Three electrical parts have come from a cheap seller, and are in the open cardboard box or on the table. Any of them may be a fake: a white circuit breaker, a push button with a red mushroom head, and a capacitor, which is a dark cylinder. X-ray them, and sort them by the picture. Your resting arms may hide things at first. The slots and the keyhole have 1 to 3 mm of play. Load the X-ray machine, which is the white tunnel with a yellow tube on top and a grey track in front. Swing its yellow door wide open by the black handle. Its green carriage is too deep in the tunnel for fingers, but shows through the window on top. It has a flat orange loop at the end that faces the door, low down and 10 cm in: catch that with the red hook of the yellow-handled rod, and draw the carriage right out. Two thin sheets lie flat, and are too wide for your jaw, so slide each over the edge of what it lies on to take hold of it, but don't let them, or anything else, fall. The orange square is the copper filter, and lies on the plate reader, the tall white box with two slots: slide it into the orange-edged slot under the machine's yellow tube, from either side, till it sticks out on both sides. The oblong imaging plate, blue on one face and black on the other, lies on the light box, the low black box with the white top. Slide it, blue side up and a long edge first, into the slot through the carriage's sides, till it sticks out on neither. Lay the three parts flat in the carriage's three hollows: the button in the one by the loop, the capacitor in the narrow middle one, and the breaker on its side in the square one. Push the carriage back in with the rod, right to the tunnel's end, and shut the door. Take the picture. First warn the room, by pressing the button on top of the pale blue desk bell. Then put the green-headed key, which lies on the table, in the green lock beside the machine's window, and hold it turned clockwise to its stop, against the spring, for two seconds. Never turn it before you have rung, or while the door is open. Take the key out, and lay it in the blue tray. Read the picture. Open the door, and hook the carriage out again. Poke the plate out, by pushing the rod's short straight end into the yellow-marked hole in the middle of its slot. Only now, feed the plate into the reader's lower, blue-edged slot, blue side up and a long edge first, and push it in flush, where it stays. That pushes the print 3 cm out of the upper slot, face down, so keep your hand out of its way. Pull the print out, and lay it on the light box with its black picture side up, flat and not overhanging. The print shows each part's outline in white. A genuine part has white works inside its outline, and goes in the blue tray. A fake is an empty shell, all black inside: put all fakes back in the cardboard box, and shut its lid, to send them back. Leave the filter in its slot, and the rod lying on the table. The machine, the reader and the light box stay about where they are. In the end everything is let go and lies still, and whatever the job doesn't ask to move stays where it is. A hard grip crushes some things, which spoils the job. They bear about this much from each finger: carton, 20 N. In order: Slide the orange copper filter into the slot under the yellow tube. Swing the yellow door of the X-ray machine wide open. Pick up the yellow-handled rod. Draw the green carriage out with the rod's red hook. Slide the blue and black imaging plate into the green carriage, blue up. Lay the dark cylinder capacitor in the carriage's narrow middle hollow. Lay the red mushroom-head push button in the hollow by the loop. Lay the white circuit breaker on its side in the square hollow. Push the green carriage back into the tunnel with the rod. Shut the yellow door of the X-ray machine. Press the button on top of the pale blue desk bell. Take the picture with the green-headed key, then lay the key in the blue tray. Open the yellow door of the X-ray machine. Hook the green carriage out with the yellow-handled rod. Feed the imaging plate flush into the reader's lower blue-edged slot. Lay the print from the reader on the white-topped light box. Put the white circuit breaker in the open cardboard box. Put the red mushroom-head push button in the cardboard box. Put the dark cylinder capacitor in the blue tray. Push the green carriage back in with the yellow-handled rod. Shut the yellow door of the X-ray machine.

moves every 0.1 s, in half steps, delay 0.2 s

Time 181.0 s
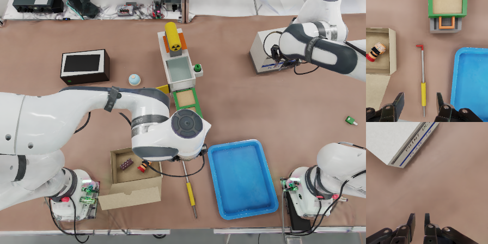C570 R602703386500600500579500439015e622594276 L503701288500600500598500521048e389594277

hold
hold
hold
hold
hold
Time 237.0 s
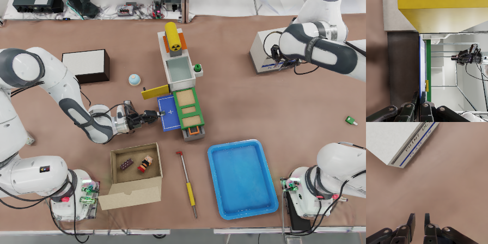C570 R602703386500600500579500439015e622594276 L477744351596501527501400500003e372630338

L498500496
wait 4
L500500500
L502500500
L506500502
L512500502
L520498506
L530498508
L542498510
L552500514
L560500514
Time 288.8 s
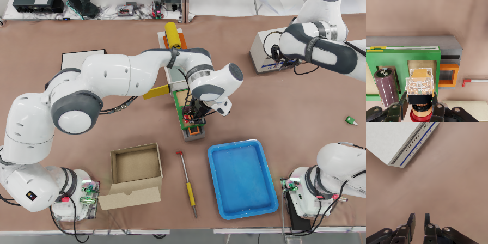C570 R602703386500600500579500439015e622594276 L505734339460591490522499402034e426631314

L496502498
hold
hold
hold
hold
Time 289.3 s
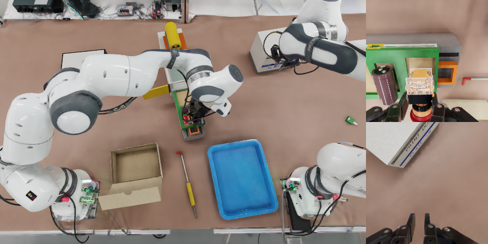C570 R602703386500600500579500439015e622594276 L505734338459591491522500402034e426630314

hold
hold
hold
L504502498
hold
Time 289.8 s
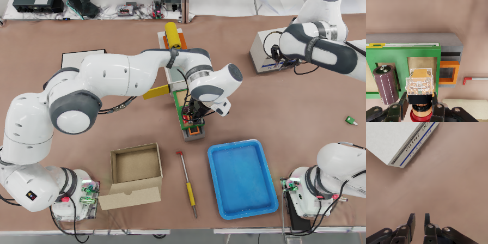C570 R602703386500600500579500439015e622594276 L504734338459591490522500402034e425630314

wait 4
L500504500
L500508500
L500514500
L500520500
L500522500
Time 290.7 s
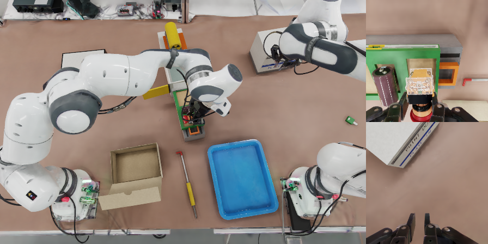C570 R602703386500600500579500439015e622594276 L505734338460591490522499402034e425630314

L500522502
L502518502
L504516504
L506512504
L508512504
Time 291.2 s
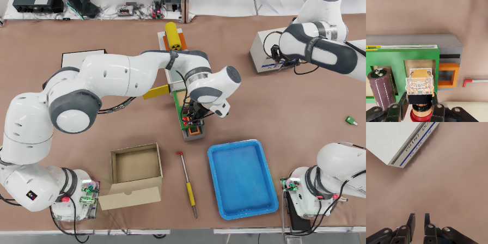C570 R602703386500600500579500439015e622594276 L504736338460591490522499402034e425630314

L510512506
L514514506
L516514508
L520516508502500498490
L520518508502500496490
L520518508502500494490
L514520506502500490490
L506520506504500488490
L498516504504500488490
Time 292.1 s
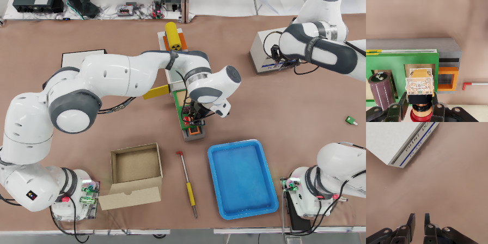C570 R602703386500600500579500439015e622594276 L507737338463592491522499402034e424629314

L494512504504500488490
L494510504504500490490
L494510504504498492490
L496508504
L496506502
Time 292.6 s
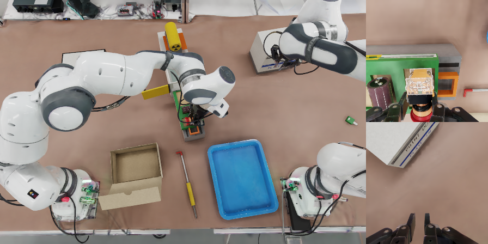C570 R602703386500600500579500439015e622594276 L507739338470595492521498402034e422627315

L498504502
hold
hold
hold
L502500504502500500514
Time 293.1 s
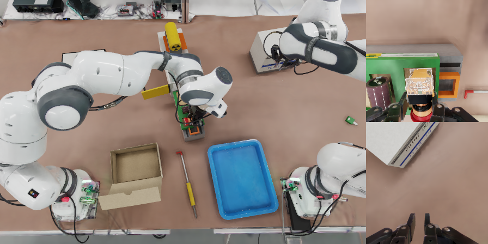C570 R602703386500600500579500439015e622594276 L506739338471595492522499402034e420626315

L500500504502502500514
L500500504502502500514
L500500502502502502509
hold
hold
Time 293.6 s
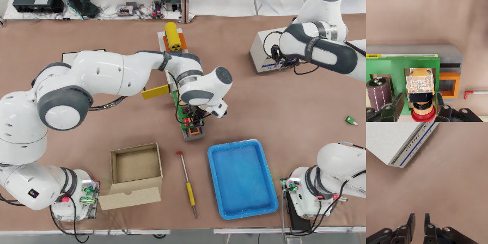C570 R602703386500600500579500439015e622594276 L506739338471595492522499403048e420626315

hold
hold
hold
hold
hold
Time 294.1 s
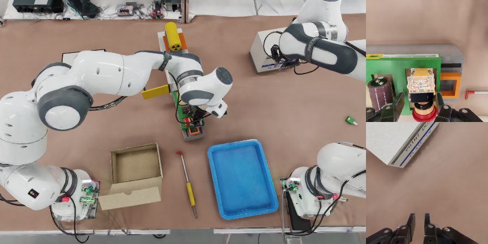C570 R602703386500600500579500439015e622594276 L506739338471595493522500402048e421626315

hold
hold
hold
hold
hold
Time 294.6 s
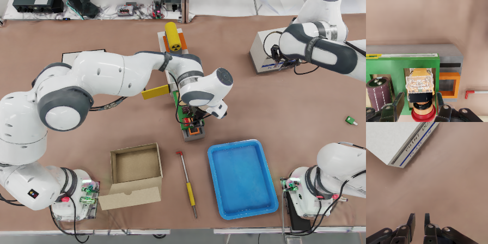C570 R602703386500600500579500439015e622594276 L506739338470595493521500402048e421626315

hold
hold
L504498502
hold
hold
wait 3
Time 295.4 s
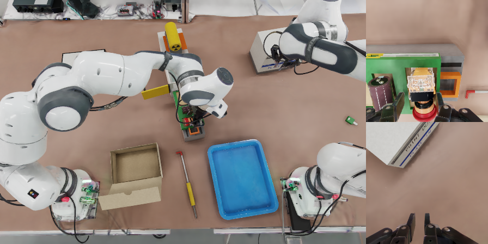C570 R602703386500600500579500439015e622594276 L506739339470595494522500402048e421626314

hold
L502498498
L502492498
L504476500
L506462500
L510440500
L512422498
L496400500496498498530
L480386502494496500530
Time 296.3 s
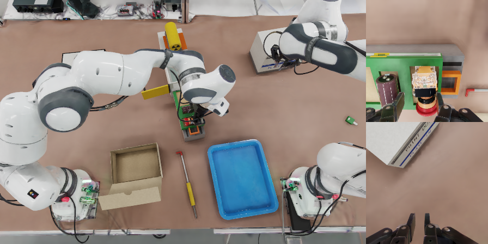C570 R602703386500600500579500439015e622594276 L508734340469595495522502403048e421625314

L436388512490492502529
L398396523488490504517
L348428535484484506505
L312456541482480508500
L286484541482478510500
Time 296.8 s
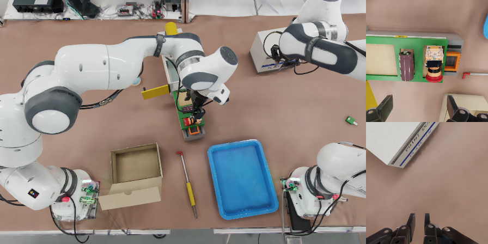C570 R602703386500600500579500439015e622594276 L499715345467594491528500404078e415618311

L276502537484478510500
L276510531486478510500
L280514527488478510500
L284514525488478510500
L290516525490478510500
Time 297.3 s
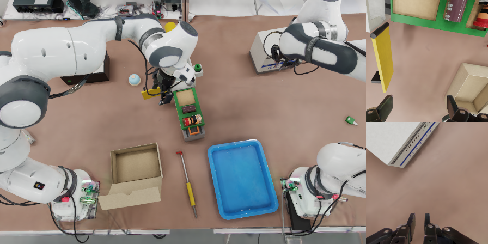C570 R602703386500600500579500439015e622594276 L461714357461589476543495410078e399609310

L292516525490478510500
L294518525490478510500
L294518525488480510500
L292518525490482512500
L290518525490484514500
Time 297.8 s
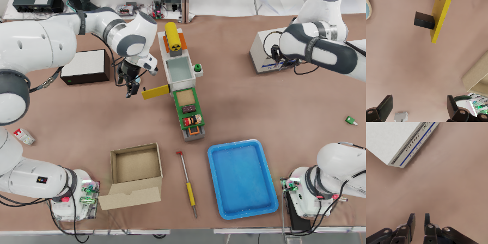C570 R602703386500600500579500439015e622594276 L423718366457583464557494418078e388605309

L290518521490484514500e442498510
L292518513488486514500e442500512
L294520505488486514500
L296528493486486514500
L298532483486488514500
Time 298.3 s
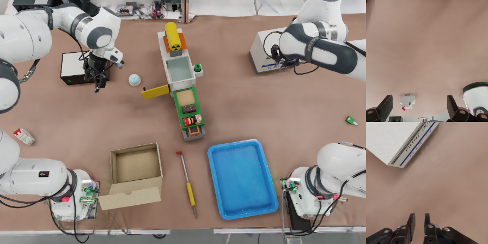C570 R602703386500600500579500439015e622594276 L384720373453576454568497427078e379605312

L302536465484488514500
L304536453484490514500
L312536429484492512500
L321536411484492510500
L339540385484494508500
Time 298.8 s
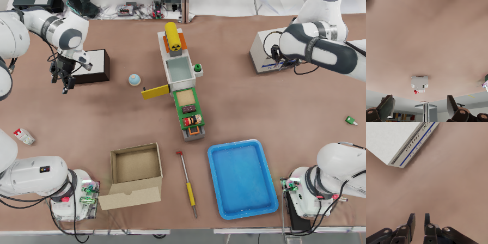C570 R602703386500600500579500439015e622594276 L345724369450565443575501434078e370606314

L353544365486494508500
L379556357486496506500
L401564353490498504500
L431570376494500502500
L453574398
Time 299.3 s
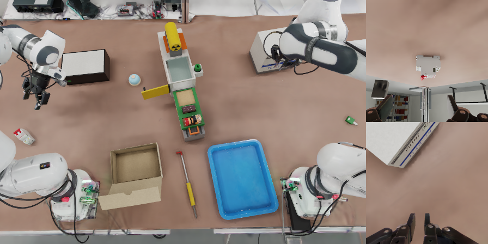C570 R602703386500600500579500439015e622594276 L316730349448553433579500439078e363607314

L474564430
L488556454
L496540472
L500530480
L502524484
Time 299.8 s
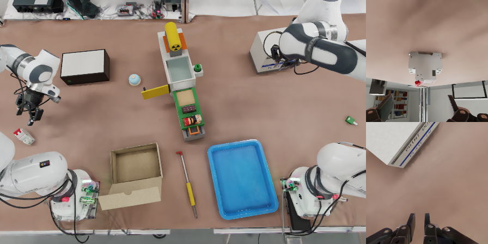C570 R602703386500600500579500439015e622594276 L310739337448551432579500439078e360607314

L502520484
L502520484
L502520484
L502516484
L500510486
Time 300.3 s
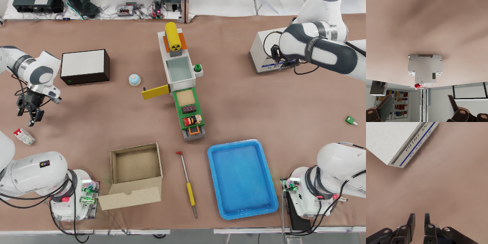C570 R602703386500600500579500439015e622594276 L310740337448552433579500439078e359608315

L500504492
hold
L504496502
L504494504
L502494504
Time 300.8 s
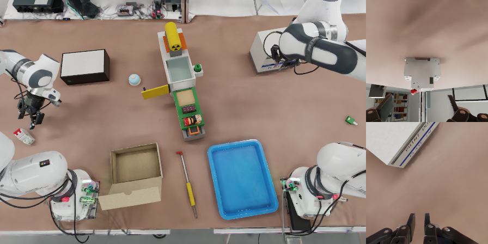C570 R602703386500600500579500439015e622594276 L309742335448553433579500439078e358608314

L500494502
L498494500
L498494500
L498494500
L500494500
L500496500
hold
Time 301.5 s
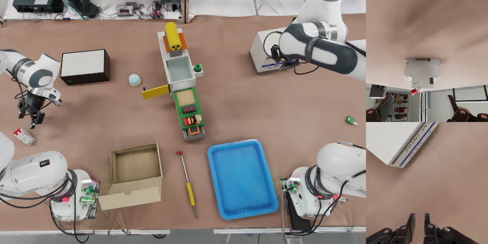C570 R602703386500600500579500439015e622594276 L310742335448553433579500439078e359608314

hold
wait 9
L498504494498504500492
L494508488498508500492
L490512482498514500492
L490514480500516500500
